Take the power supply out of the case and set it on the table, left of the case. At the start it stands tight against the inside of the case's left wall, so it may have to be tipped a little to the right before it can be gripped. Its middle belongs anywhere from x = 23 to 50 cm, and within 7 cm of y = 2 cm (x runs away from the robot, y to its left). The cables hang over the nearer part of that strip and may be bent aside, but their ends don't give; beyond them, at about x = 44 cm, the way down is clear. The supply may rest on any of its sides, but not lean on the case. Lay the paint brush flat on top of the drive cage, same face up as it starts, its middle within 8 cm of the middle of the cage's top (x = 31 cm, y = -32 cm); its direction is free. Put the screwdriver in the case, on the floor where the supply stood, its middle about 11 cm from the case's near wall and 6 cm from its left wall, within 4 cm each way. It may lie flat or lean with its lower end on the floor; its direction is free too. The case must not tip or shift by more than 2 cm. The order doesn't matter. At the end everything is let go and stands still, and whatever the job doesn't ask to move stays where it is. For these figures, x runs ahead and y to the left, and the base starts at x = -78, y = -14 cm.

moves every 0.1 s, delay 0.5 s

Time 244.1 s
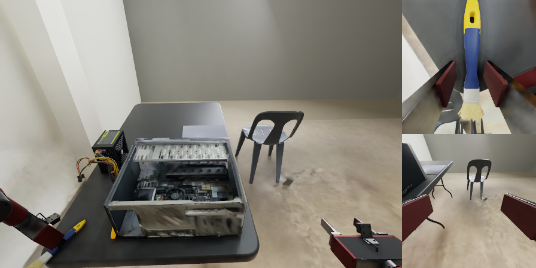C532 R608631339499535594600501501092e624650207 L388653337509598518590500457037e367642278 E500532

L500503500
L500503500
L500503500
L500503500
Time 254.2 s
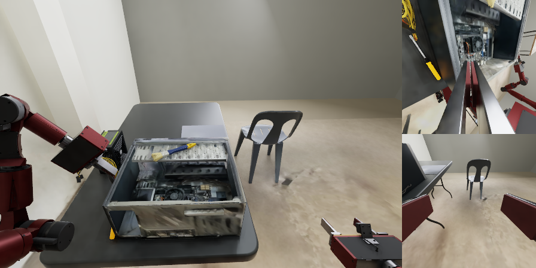C532 R608631339499535594600501501092e624650207 L430606361563577508577437499001e391616318 E500532

L496501495e497502497
hold
hold
hold
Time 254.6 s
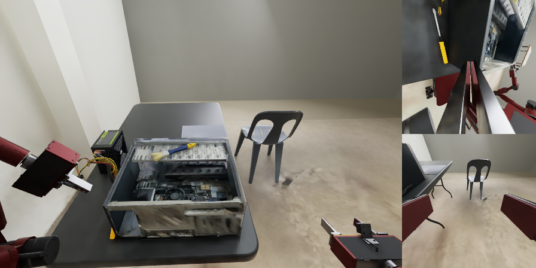C532 R608631339499535594600501501092e624650207 L419608350563576513575435514001e384622311 E500532

hold
L502505501499501499500e500503497
L508516505499504498500e499510490
L513531508499506496500e498519480
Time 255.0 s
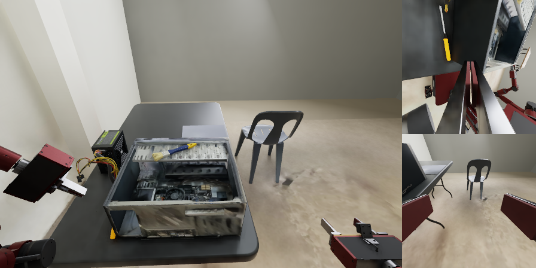C532 R608631339499535594600501501092e624650207 L417609348563576514575435516001e382624309 E500532

L516546509499507495500e498526472
L517558508500508495500e497528467
L516564505500507496500e497527465
L513563502500505497500e497523467
L509552499500504498500e498517473
L504533497e499510484
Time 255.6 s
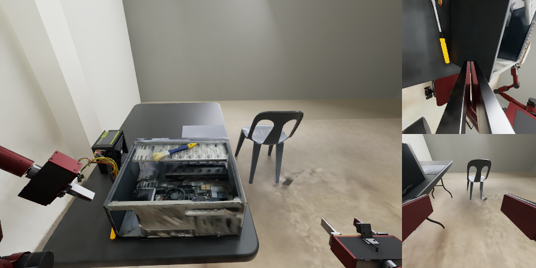C532 R608631339499535594600501501092e624650207 L422621351568573508572432509001e381631302 E500532

L501513498e500504494
L500502500
hold
hold
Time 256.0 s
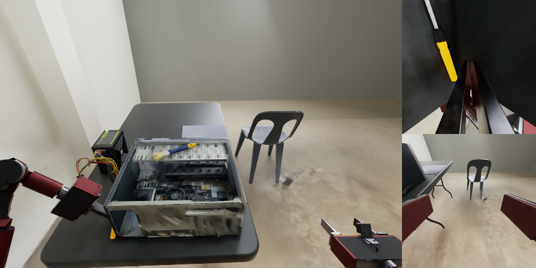C532 R608631339499535594600501501092e624650207 L428644353572569502569428502001e380640290 E500532

hold
hold
L502500500501501500500
L503501500
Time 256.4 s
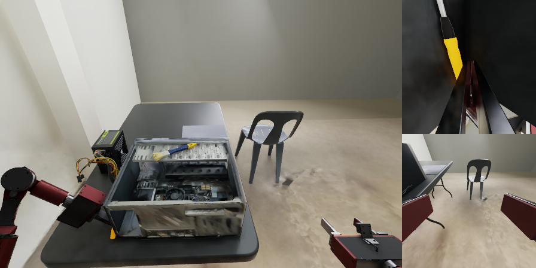C532 R608631339499535594600501501092e624650207 L429650352572569501569428503001e380642286 E500532

L503501500
L503501500
L503501500
L503501500
L502501500
L501502500
L500502500
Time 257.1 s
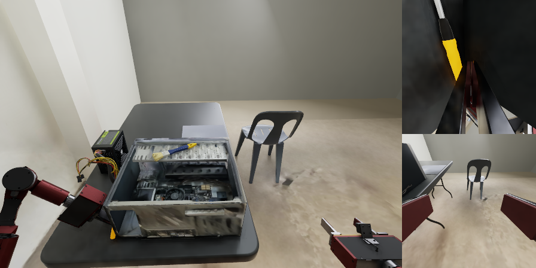C532 R608631339499535594600501501092e624650207 L429651352572569501569428502001e380642286 E500532

L500503500
L500503500
L500502499
L500503500
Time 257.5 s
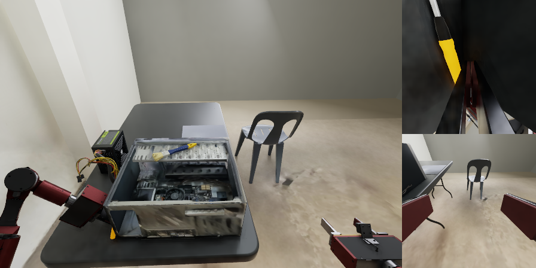C532 R608631339499535594600501501092e624650207 L430651352572569501569428501001e381642286 E500532

L500503500
L500502500
L500503500
L500503500
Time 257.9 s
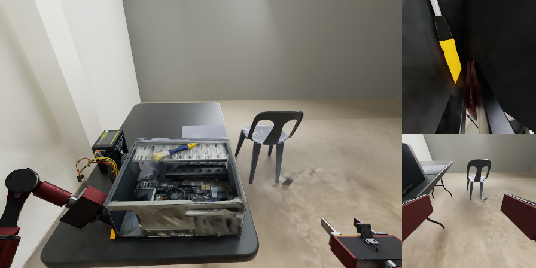C532 R608631339499535594600501501092e624650207 L430652352572569502569428501001e381643286 E500532

L500504500
L500500500500500500505
L500500500500500500505
L500501500500500500505
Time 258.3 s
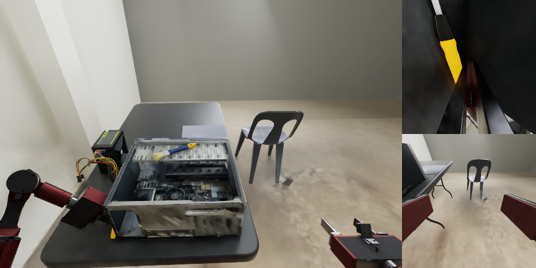C532 R608631339499535594600501501092e624650207 L431653353572569502569428501001e381643285 E500532

hold
L496501500500500504500
L493501500499500508500
L492500500499500510500
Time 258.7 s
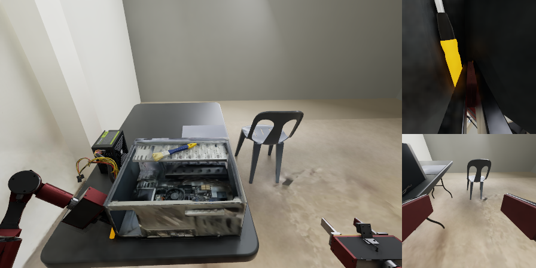C532 R608631339499535594600501501092e624650207 L431653353573569502569427501000e381643285 E500532

L492500500500500510500
L492501500500500509500
L491501500500500509500
L491500499500500509500
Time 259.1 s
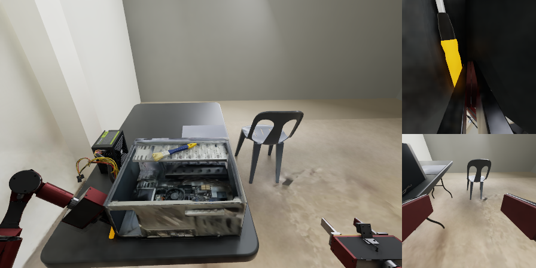C532 R608631339499535594600501501092e624650207 L430654353570571502571430501001e381643286 E500532

L492500500500500509500
L492501500500500509500
L492500500500500509500
L496494500500500505500
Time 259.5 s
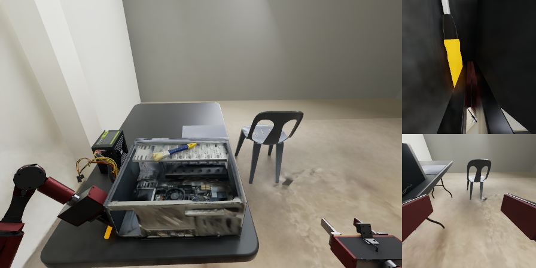C532 R608631339499535594600501501092e624650207 L427654353559581501581441502001e379640289 E500532

L500487500
L495486500500500502518
L488487500500500503518
L486489501500500504516
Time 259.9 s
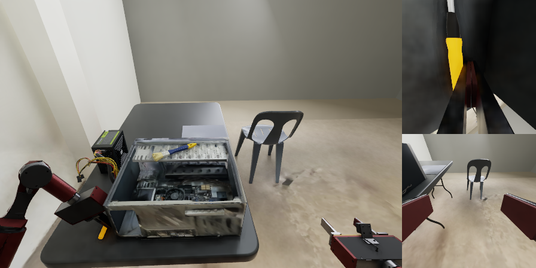C532 R608631339499535594600501501092e624650207 L423655352547588501588453502001e378638292 E500532

L487491501499500505512
L493495500500500503500
L498498500
hold
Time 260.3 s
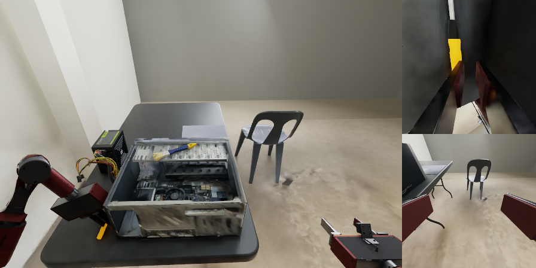C532 R608631339499535594600501501092e624650207 L420650352542591501591458502019e377635295 E500532

hold
hold
L500502500
L501503500500500501500
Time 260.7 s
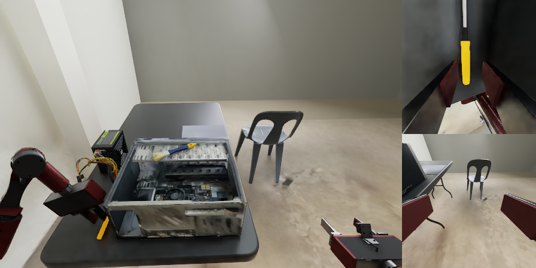C532 R608631339499535594600501501092e624650207 L417647353538592501592462502031e375633297 E500532

L501503500499500502500
L500503500
L500502500500500501500
L500503500
L501503499500500502500
L501503499
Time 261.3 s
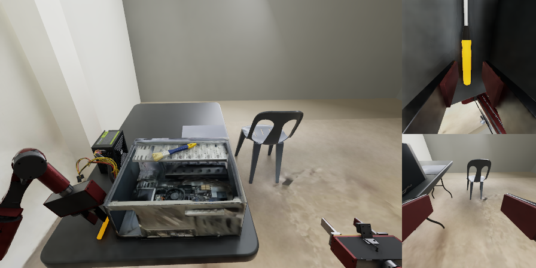C532 R608631339499535594600501501092e624650207 L417648352537593501593463502031e375633297 E500532

L500503500
L500503500500500501500
L500503500
L501502500500500501500
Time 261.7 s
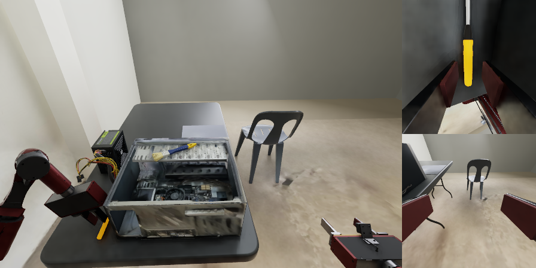C532 R608631339499535594600501501092e624650207 L417649352535594500594465502031e375633297 E500532

L501503500500500502500
L500503500
L500503500500499501500
L501503499
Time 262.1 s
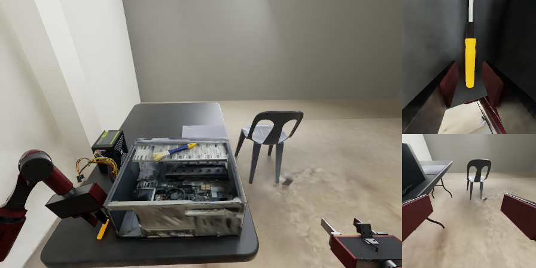C532 R608631339499535594600501501092e624650207 L416651352533594500594467502031e375634297 E500532

L501503499500500501500
L500503500500500502500
hold
L501502500
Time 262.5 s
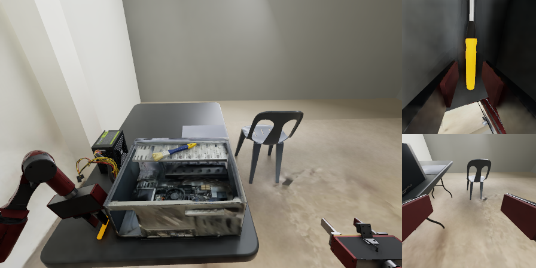C532 R608631339499535594600501501092e624650207 L417652352531595500595469502031e375634297 E500532

L501503500
L501503500
L501502500
hold
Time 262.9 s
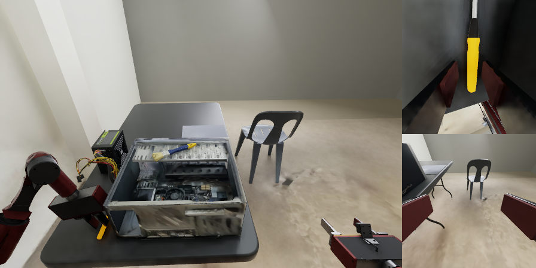C532 R608631339499535594600501501092e624650207 L417654352529596500596471502031e376634296 E500532

L500502500
L501503500
L501502500
L501502500
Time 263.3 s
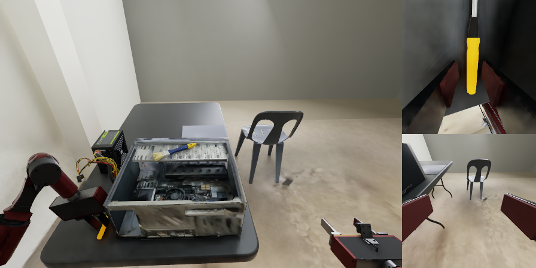C532 R608631339499535594600501501092e624650207 L417654352529596500596471503031e376635296 E500532

L501503500
L501502500
L500500500
hold
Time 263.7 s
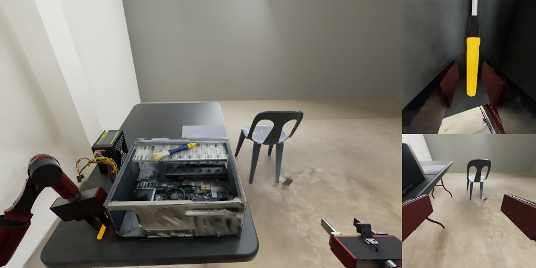C532 R608631339499535594600501501092e624650207 L417655352529596501596471503031e376635296 E500532

L500499500
L500498500
hold
L501500500500500500492
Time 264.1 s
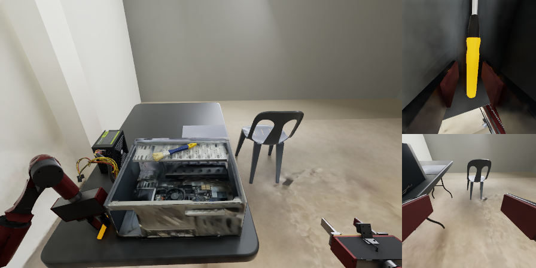C532 R608631339499535594600501501092e624650207 L418656352529596501596471503031e376635295 E500532

L501501500500500500492
L500502500500500500490
L500502500500500500491
L501501500500500500481
L501500500500500500483
L500500500500500500486
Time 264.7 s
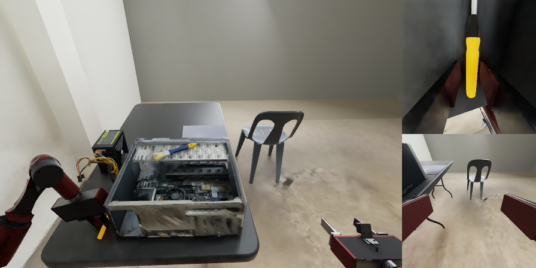C532 R608631339499535594600501501092e624650207 L418656352529596501596471503025e376635295 E500532

L500500500500500500486
L500500500500500500486
L499495495
L497490490
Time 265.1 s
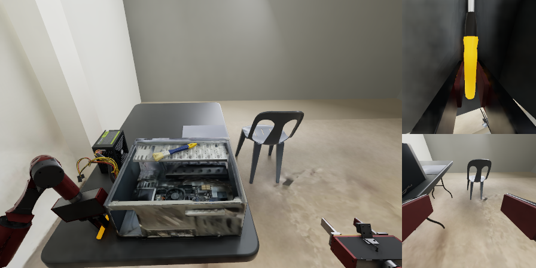C532 R608631339499535594600501501092e624650207 L418656352529596501596471503015e376635295 E500532

L496489488
L495489488
L498493494
L500498499
hold
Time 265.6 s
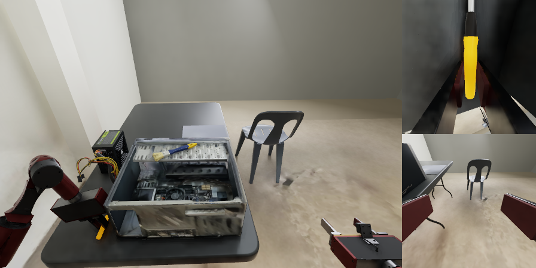C532 R608631339499535594600501501092e624650207 L418654350529596501596471503015e376635295 E500532

hold
L500493501e498496504
L502474505500500498490e495485517
L502452508e492471530
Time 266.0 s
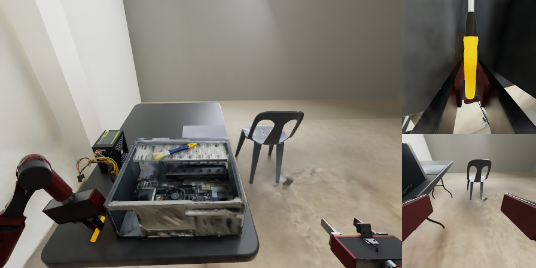C532 R608631339499535594600501501092e624650207 L417652347529596501596471503015e375635296 E500532

L501435507500501498490e490458540
L498425504e489449542
L494424499501501501490e488444539
L492431495501502502490e489446531
L492446494501502502490e492456522
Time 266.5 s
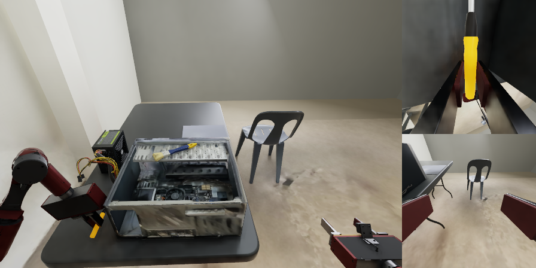C532 R608631339499535594600501501092e624650207 L418641349531595500595469503015e374628302 E500532

L494467495e495473512
L497487498e498490504
L499498500
hold
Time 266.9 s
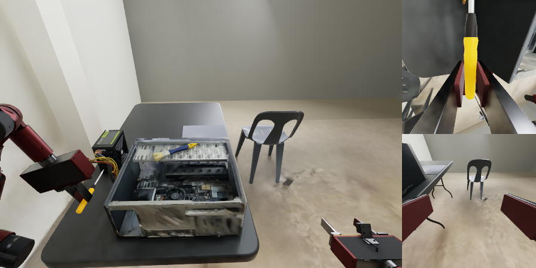C532 R608631339499535594600501501092e624650207 L416613348531595499595469502014e370611316 E500532

hold
hold
L505500502499500501490e504498503
L517501507496499502490e514493510
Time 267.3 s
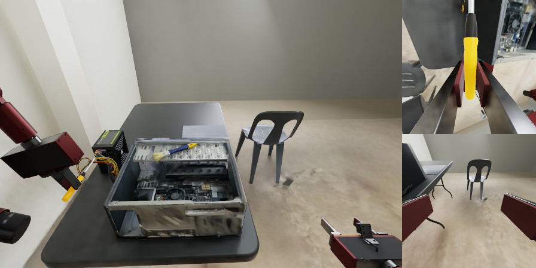C532 R608631339499535594600501501092e624650207 L414601347530595500595470500014e368600321 E500532

L533501512492498505490e527487518
L546501515490497509490e540479524
L555501516491495513490e550473526
L559501515493494516490e556468525
L558501513495494520490e560463521
L552499511499493522490e560460516
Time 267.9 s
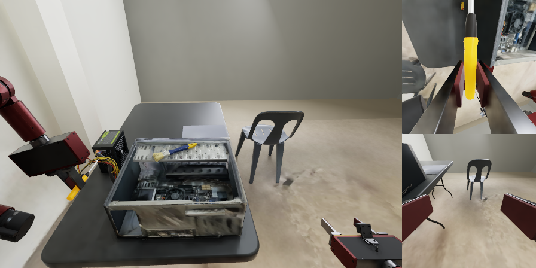C532 R608631339499535594600501501092e624650207 L420602349525597493597475505014e375596325 E500532

L543497509504492522490e555462510
L534495508507493520490e548466504
L524495506507495516490e537473501
L514496503504497509490e522484500
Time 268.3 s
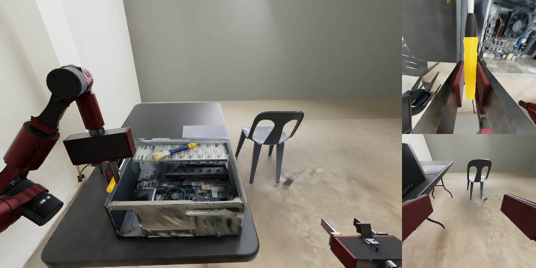C532 R608631339499535594600501501092e624650207 L442603355506598484599497515014e394586334 E500532

L505498502502499503490e508494500
hold
hold
hold
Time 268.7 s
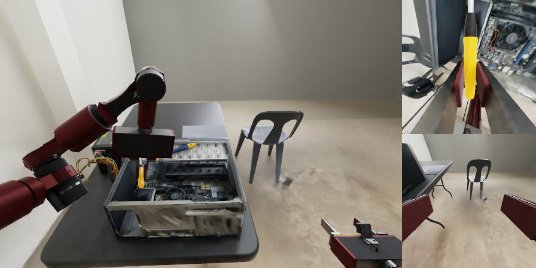C532 R608631339499535594600501501092e624650207 L459603359477597488593525527014e415571338 E500532

hold
L498510502e497509500
L492539507499499499490e491531497
L485571509e484557492
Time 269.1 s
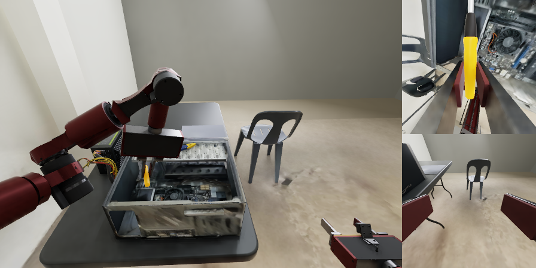C532 R608631339499535594600501501092e624650207 L462602359472596490591530529014e419571337 E500532

L480590505e481572485
L478594498e480573478
L479580493e482561477
L486551493500500501490e488538483
L494520496e496515493
L499503499
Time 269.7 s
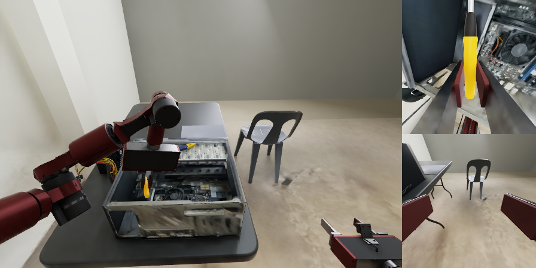C532 R608631339499535594600501501092e624650207 L456628363473596490591529530014e415587334 E500532

hold
hold
hold
L500501500
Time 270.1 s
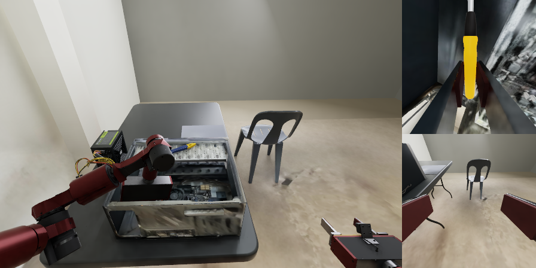C532 R608631339499535594600501501092e624650207 L449651361472595489590530531014e409606328 E500532

L500503500
L500503500
L500503501e508511494
L500503500e510512492
L501504499
L501503500500501500490
L500501500500501500514
L500500500500500500511
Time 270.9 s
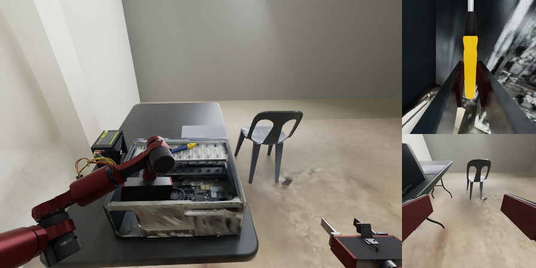C532 R608631339499535594600501501092e624650207 L450652361472596490591529530014e409607327 E500532

Le503503498
Le503503498
hold
hold
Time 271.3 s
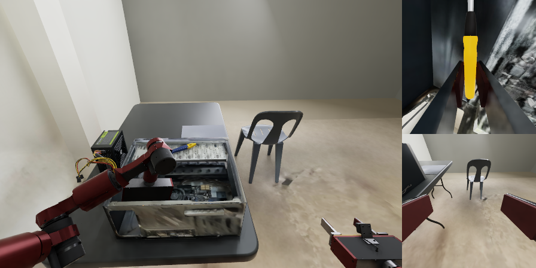C532 R608631339499535594600501501092e624650207 L450653361472596490591529530019e411610325 E500532

hold
hold
hold
hold
